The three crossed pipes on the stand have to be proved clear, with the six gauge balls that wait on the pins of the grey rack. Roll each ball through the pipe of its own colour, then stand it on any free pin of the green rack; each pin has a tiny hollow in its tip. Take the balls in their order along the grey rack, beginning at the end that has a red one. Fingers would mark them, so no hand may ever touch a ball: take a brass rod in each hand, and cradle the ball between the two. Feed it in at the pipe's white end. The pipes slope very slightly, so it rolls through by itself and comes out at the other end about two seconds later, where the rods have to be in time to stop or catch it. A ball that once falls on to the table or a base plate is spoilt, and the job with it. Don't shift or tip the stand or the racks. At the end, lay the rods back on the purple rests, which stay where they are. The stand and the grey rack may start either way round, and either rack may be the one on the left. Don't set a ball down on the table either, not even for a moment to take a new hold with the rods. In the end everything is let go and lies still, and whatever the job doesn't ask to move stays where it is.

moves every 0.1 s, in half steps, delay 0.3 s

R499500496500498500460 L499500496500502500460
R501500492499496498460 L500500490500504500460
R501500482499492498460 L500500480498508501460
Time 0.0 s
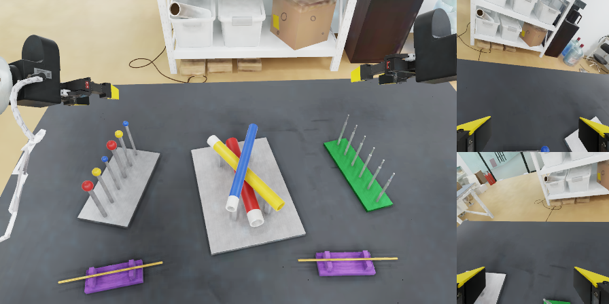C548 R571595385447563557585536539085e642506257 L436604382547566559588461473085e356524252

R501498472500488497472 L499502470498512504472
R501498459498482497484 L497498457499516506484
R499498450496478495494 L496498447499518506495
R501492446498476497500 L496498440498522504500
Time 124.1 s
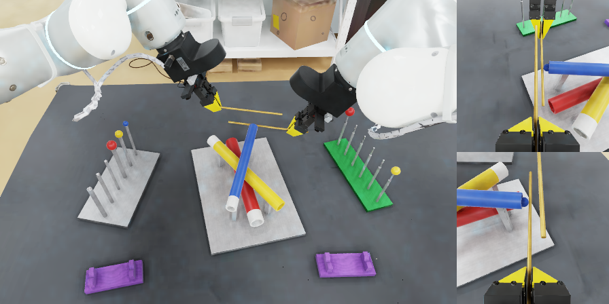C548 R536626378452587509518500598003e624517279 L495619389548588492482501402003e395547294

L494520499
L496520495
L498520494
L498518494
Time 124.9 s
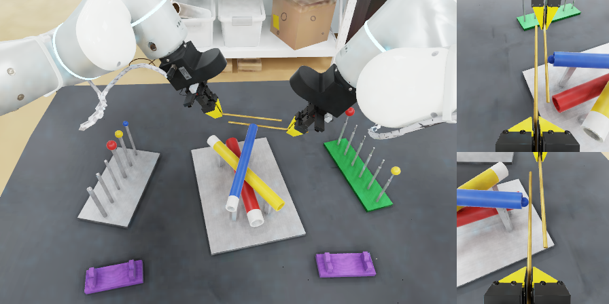C548 R536626378452587509518500598003e624517279 L495624389548587492482501402003e396549295

L498506497
L498506497
L498506497
L498506497
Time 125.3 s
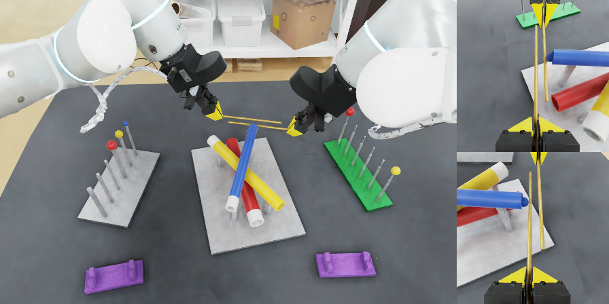C548 R536626378452587509518500598003e624517279 L495625389548587492482501402003e395550295

L497504500
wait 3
R500502500
L500502500499500498497
R499506498 L499504498
R500510497 L500506497
R501514494 L501506494
R499516493 L501506492
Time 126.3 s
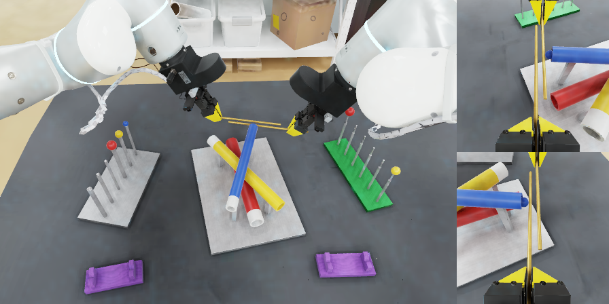C548 R536626378452587509519500598003e624517279 L494626388548587491482500402003e395550295

R498510494 L501504494
R497508492 L499502496
R498506494 L499504496
R498504494 L499506496
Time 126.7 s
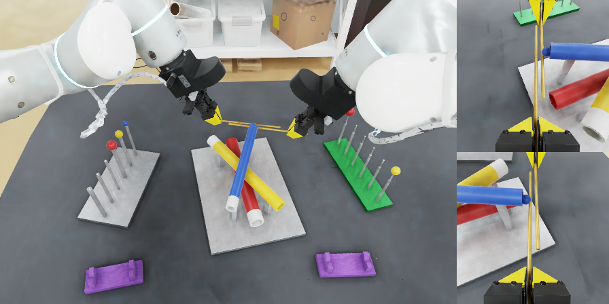C548 R536628377452587509519500598003e624517279 L495628388548587491482500402003e394551295

R499502496 L498506497
hold
hold
hold
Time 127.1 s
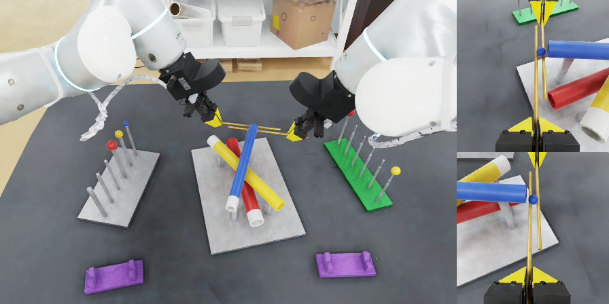C548 R536629376452587509519501598003e624517280 L495629387548587491482500402003e394551294

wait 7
R500500503 L502498503
R501502504 L504498505
R499498508 L505492509
R499494508 L507488509
R501486507 L509480508
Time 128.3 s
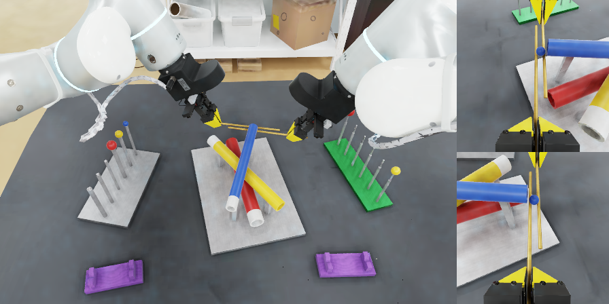C548 R536629376452587509519500598003e624517279 L494629387548587491482500402003e394551294

R501478504 L511476507
R504474502 L512474503
R504474499 L514472502
R508478497 L516472498
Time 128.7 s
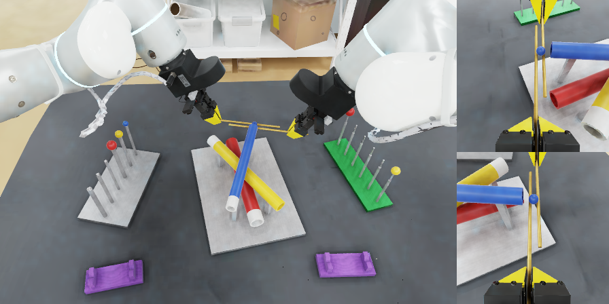C548 R537627377452587508518501598003e624517279 L494627388548587491482500402003e395551295

R511480494 L516470500
R512480493 L517472499
R512478493 L517474499
R512478493 L520474497
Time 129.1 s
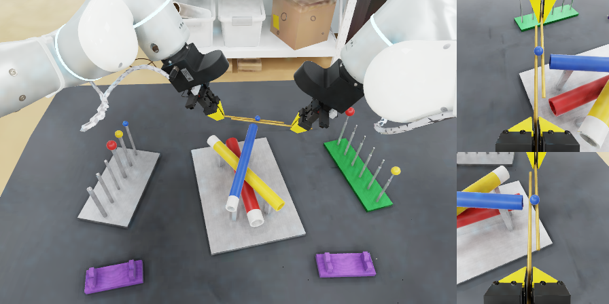C548 R538623377452587509519500598003e625516277 L496624388548587491482499402003e396549295

R513480495 L523474494
R516482495 L523476494
R518482494 L526478495
R518482494 L528480493
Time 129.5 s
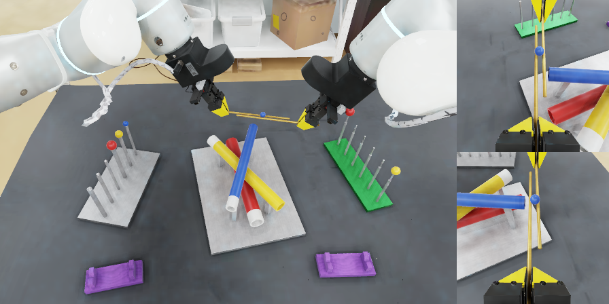C548 R541619376452587509519500598003e628514275 L499620387548587491482500402003e397548294

R518482494 L528478493
R519482492 L528478493
R519482492 L526478495
R521484494 L528480493
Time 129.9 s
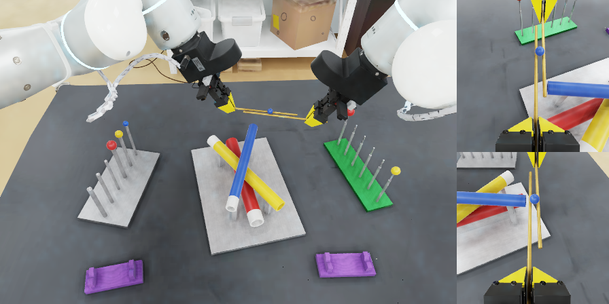C548 R545616375452587509519501598003e631513272 L503617386548587491482500402003e399546294

R523488494 L529480492
R525490493 L531482491
R527490492 L532482492
R529492492 L532484492
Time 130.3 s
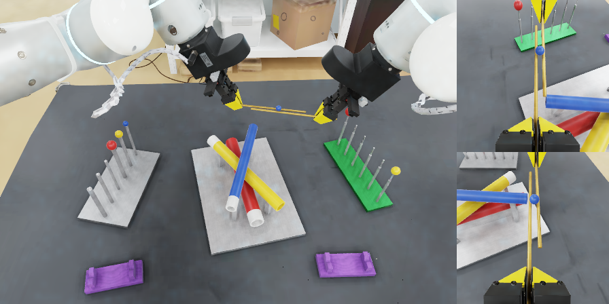C548 R549613374452587509519500598003e634512269 L507614385548587491482500402003e401545294

R529492492 L532486492
R529496492 L532490492
R529498492 L533492494
R527502492 L531494494
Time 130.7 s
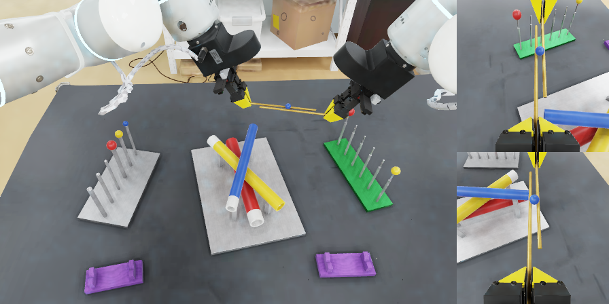C548 R553611373452587509518500598003e638511266 L511611384548587491482500402003e404544294

R524504491 L528494493
R518504494 L522496496
R516504495 L520496497
R515504496 L518496496
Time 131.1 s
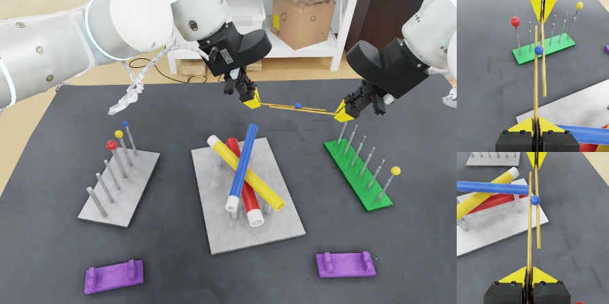C548 R558610372452587509518500598003e641511263 L516611383548587491482500402003e406544295

R513504495 L516496498
R512504496 L516496498
R512504496 L516496498
R512504496 L513496497
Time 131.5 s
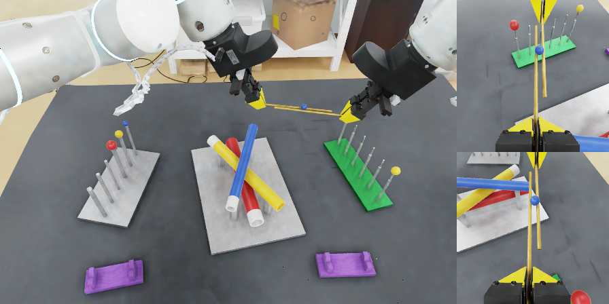C548 R560610371452587509518500598003e642511262 L519611382548587491482500402003e407544295

R510504497 L513496497
R506502498 L509498498
R502502499 L506502498
hold
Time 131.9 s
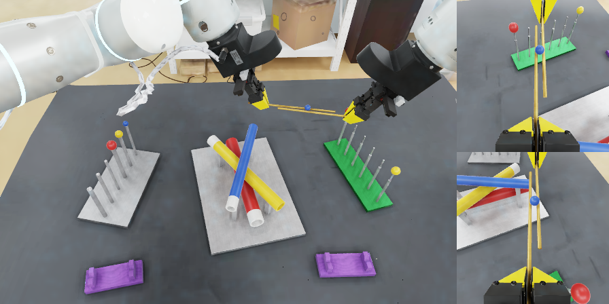C548 R562610371452587509519500598003e643511261 L520610381548587491482500402003e408544295

L503502498
L503502498
hold
hold
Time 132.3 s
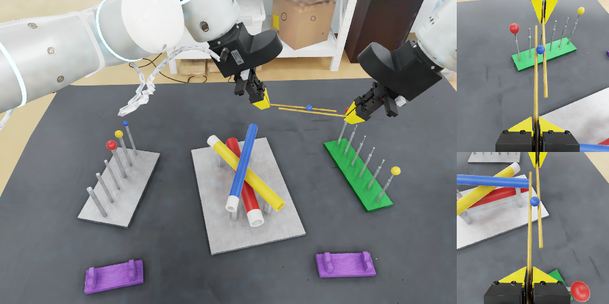C548 R563610370452587509518500598003e643511261 L521611381548587491482500402003e409544295

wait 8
R503502498 L504498499
R506502498 L508498497
R510502497 L512496496
R515500496 L515496496
R519500495 L519496495
R523500494 L522496496
R528500493 L526494495
R531498494 L529494495
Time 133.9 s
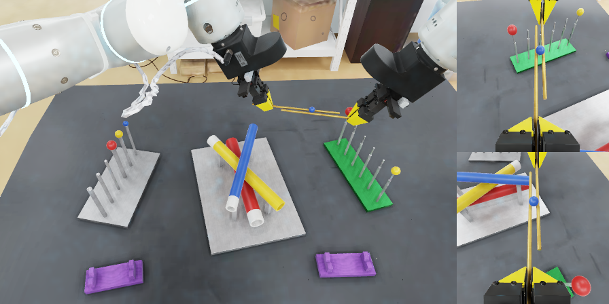C548 R564611370452587509518500598003e644511260 L523611380548587491482500402003e410544296

R532498492 L531496494
R534500491 L531496494
R534500491 L532496492
R534500491 L532496492
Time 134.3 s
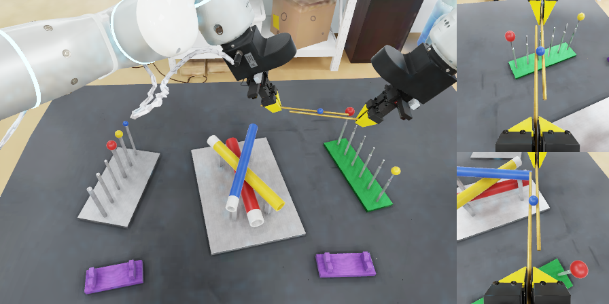C548 R569611369452587508518500598003e647511258 L527611379548587491482500402003e412545296

R532500492 L531496494
R531500491 L531496494
R533500490 L531496494
R534500491 L531496494
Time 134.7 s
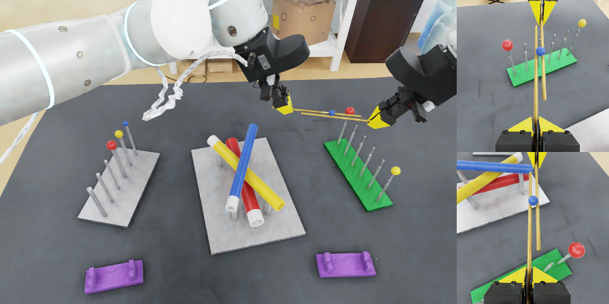C548 R574611367452587508518500598003e649511255 L533611378548587491482500402003e416545296

R534500491 L531498494
R534500491 L531498494
R532500492 L531498494
R532498492 L531498494
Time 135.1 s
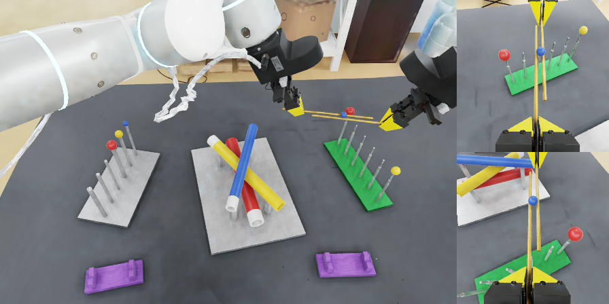C548 R580611366452587508518500598003e652511252 L538611376548587491482500402003e419545297

R533500490 L531496494
R533500490 L529496492
R531506491 L526502495
R528510493 L523508494
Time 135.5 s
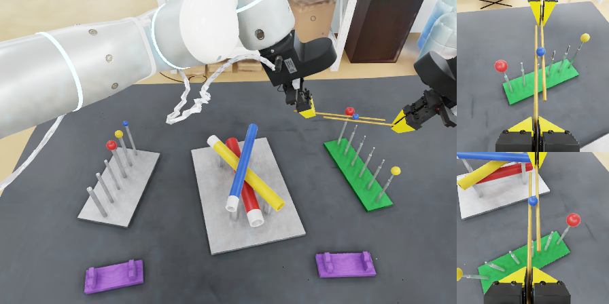C548 R585611364452587508518500598003e655511249 L544611375549587491482499402003e423546297

R521516494 L516518498
R515520493 L510524497
R511522494 L504524499
R509522495 L502524499
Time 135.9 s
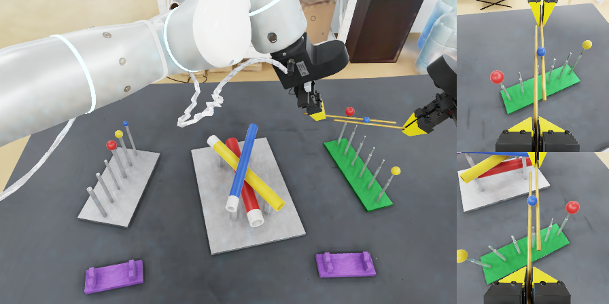C548 R590612363452587509518500598003e657512247 L549612373549587491482500402003e426547297

R506520498 L502524499
R503520498 L502522499
R502518496 L500518497
R502516496 L499516498
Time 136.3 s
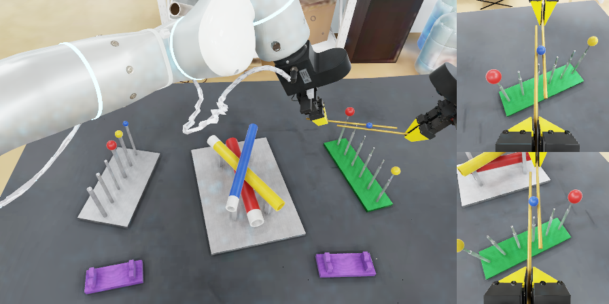C548 R592615362452587509518500598003e657512247 L550615373549587491482500402003e427549298

R500512497 L499514498
R500512500 L499514498
R500512500 L500512500
R502512499 L498512501
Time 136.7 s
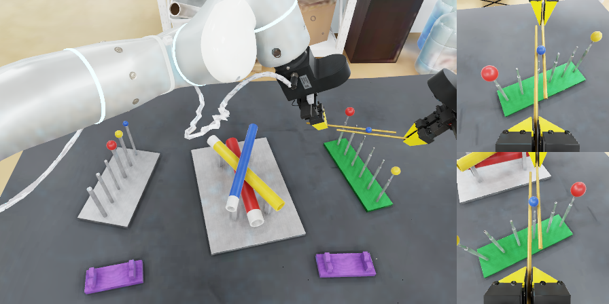C548 R592618362452587509518500598003e657513248 L551618373549587491482500402003e427550298

R502508499 L497510502
R499508498 L495508507
R499504498 L497504505
R499500498 L498500504
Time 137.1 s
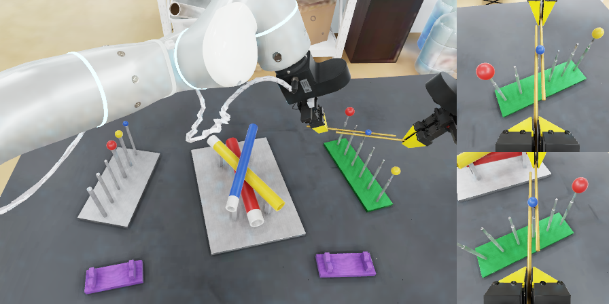C548 R593620362452587509518500598003e657513249 L551620372549587491482500402003e428551298

L497498502
L497498502
L497500502
L497500502
L497498502
L497498502
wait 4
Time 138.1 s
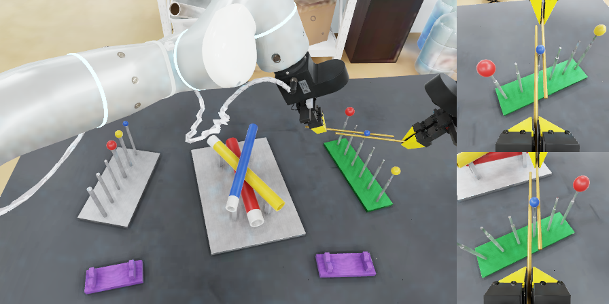C548 R592620362452587509518500598003e657513249 L551620373548587491482500402003e428551299

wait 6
R498502501 L500502500
R497502500
L500504500
R497504500 L500506500
R498504501 L500506500
R498504501 L500506500
R498504501 L502506499
L502506499
L500506497
L500506497
L499506498
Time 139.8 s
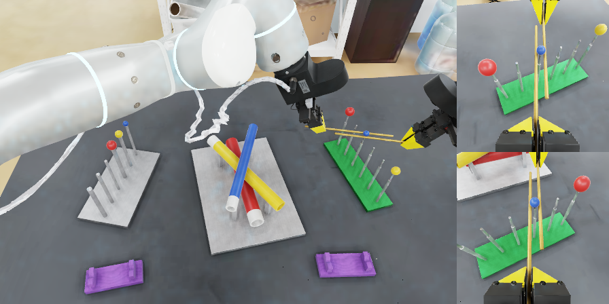C548 R592620362452587509518500598003e656513249 L551620373548587491482500402003e428551298

hold
hold
hold
hold
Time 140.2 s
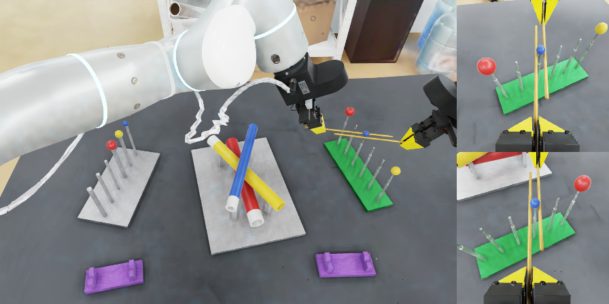C548 R592621362452587509518500598003e656513250 L550621373548587491482500402003e427551299

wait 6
R500502500
R501502502 L498500501
hold
hold
hold
hold
hold
R499500498 L500498500
R497500500 L502498499
hold
hold
hold
hold
hold
R500500500 L500500500
R502500499 L500502500
hold
hold
hold
R500500497 L500502503
hold
hold
hold
hold
hold
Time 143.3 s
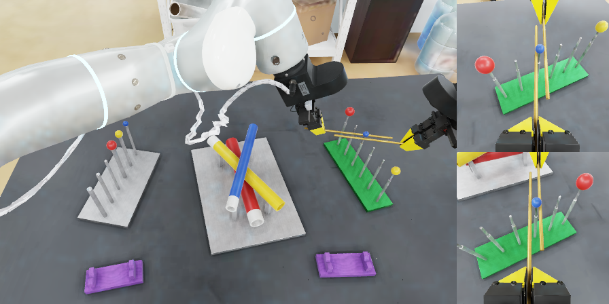C548 R592621362452587508518501598003e656513250 L550622373548587491482500402003e428551299

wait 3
R502502499 L500502503
R502504496 L500504503
R501506494 L502504506
R498506491 L503502508
R498502491 L503500508
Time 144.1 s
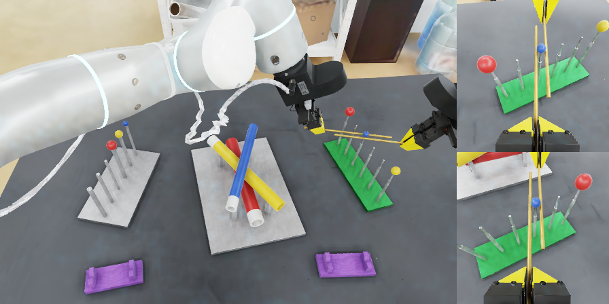C548 R592621362452587509518500598003e656513250 L550622374548587491482500402003e428552299

R498498494 L504498505
R497488500 L504486505
R497480502 L502476503
R498462504 L504456505
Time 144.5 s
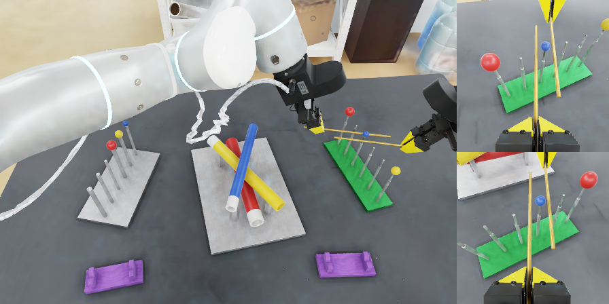C548 R592622360452587509518500598003e657513249 L550622375548587491482500402003e429552299

R499444506 L502442503
R498442507 L501438504
R497448505 L500444500
R484472500 L486470498
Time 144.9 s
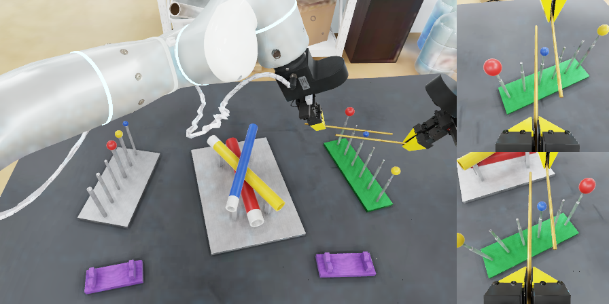C548 R592618360452588508519502598003e657512247 L551619375548587490481499402003e430551298

R473488498501498502498 L473488498502498499497
R449496497500494500498 L449498494500496500497
R429500497497492500498 L429502490498494501497
R433500499497492500498 L434500493
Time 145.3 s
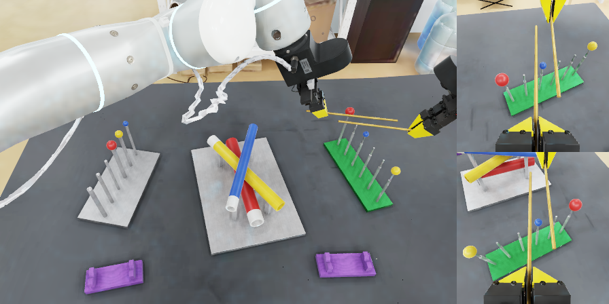C548 R591610360452587509519500598003e658511245 L549611375548587491482500402003e428547297

R433498499498492501498 L431500493500494500497
R429498500498494501498 L427500491500494500497
R426500500497494500498 L423502489498494501497
R422500498497492500498 L421500493501494502497
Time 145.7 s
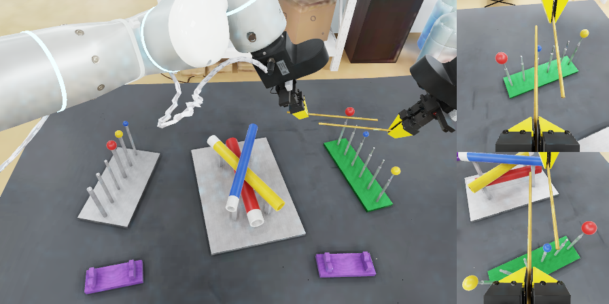C548 R580610360452587506515502599003e654511249 L539611374549587493486500401003e417543296

R423500499497492500498 L421500491501494502497
R426500500498492501498 L426500490498494501497
R423498499498492501498 L424500491498494501497
R422498498497492500498 L421500491500492500497
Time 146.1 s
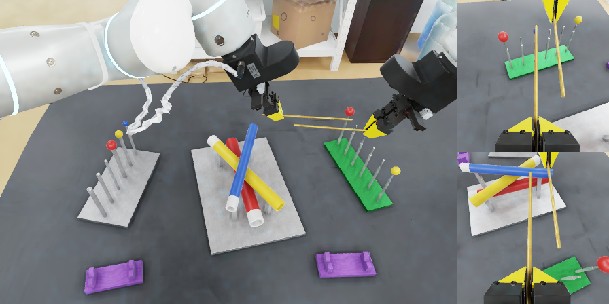C548 R567610360451587503512503599003e649510254 L525611373549587495489500401003e405539293

R425498498497492500498 L426498490500494500497
R422500498498492501498 L423498489500494500497
R422502498498492501498 L423498489500494500497
R426502497497492500498 L426498490498494501497
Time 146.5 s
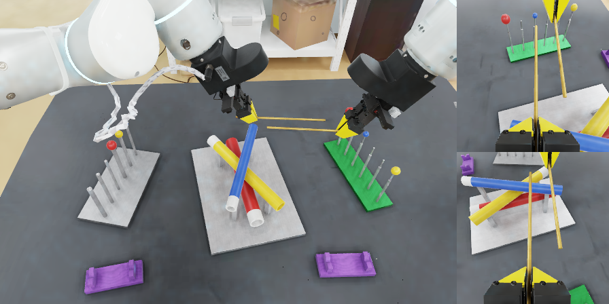C548 R554610360451587499507505600003e643510260 L511611371549587497494500400003e394536288

R428500498497492500498 L427498491498492501497
R426498500498492501498 L429498490500494500497
R423498499498494501498 L426500490500494500497
R422500498497494500498 L424500491500492500497
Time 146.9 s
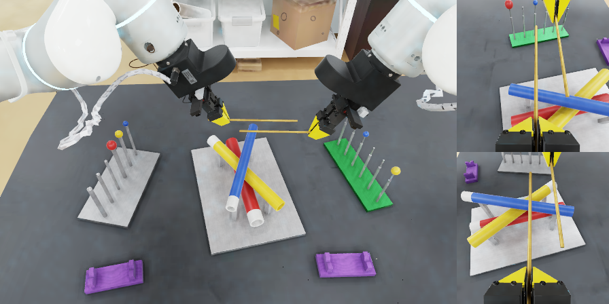C548 R541610360451587496503506600003e635510266 L498611370549587499497500400003e384533283

R422500498497492500498 L426500490500492500497
R422500498497492500498 L425500488500494500497
R423500499497492500498 L425500488500494500497
R423500499497492500498 L426498490500492500497
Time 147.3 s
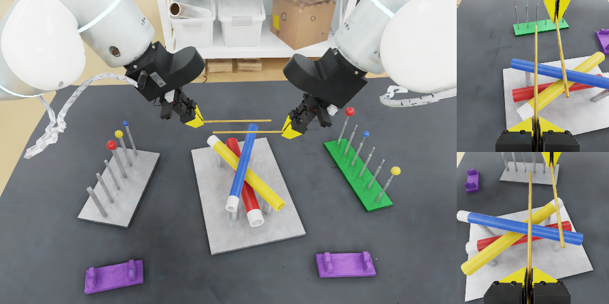C548 R528610360451587493499507600003e628510271 L484610368549587501502500400003e376530276

R423498499498494501498 L426498490498492501497
R422498498498494501498 L426500490498492501497
R422498498497492500498 L426500490500492500497
R422500498497492500498 L425500488500494500497
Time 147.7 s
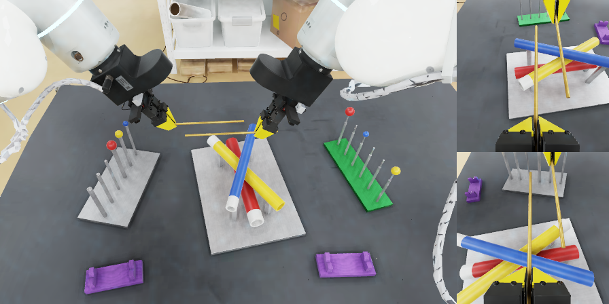C548 R514610360452587489494509599003e619512276 L471610367548587503506500400003e369527269

R422498501498494501498 L425500488500494500497
R422500498498494501498 L426500490500492500497
R422500498497492500498 L426500490500492500497
R422500498497492500498 L426500487500492500497
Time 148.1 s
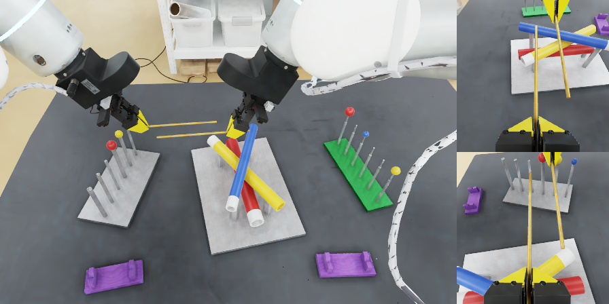C548 R501610360453587486490510599003e609514281 L457610365548587505509500400003e363525262

R420498502498494501498 L426500487498492501497
R420498499497494500498 L426500487498492501497
R421500496497494500498 L427500488500492500497
R425500498498494501498 L433502489500494500497
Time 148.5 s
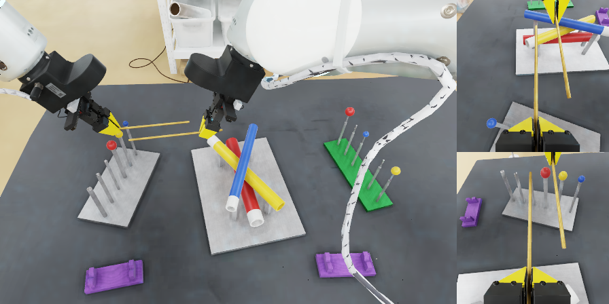C548 R487610360454587483486512598003e599518285 L444610363548587507514500401003e359523255

R449500497 L453502491
R459506497498496501498 L464504493500496500497
R463510496 L467506493
R463512496497496500498 L467510493500496500497
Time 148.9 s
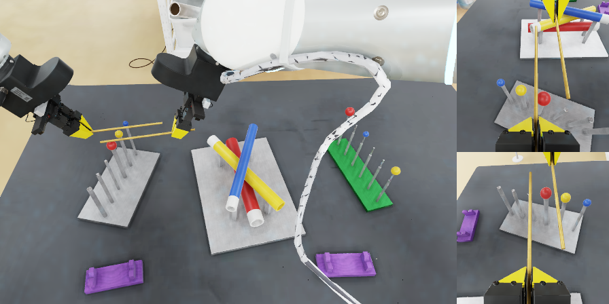C548 R475610360455587480482513598003e589521287 L431611362548588509517500402003e356521248

R468510495 L472508494
R473506498 L481506495
R479506496 L485506497500498500497
R483506495 L488506497
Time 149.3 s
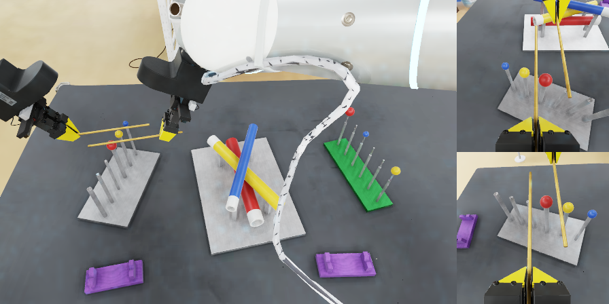C548 R469611360455587479480514597003e584524289 L425612361547587510519501402003e354520246

R485506497498498501498 L488506497
R486506498 L489504496499498498497
R486508498 L489504496
R488510497 L489506496
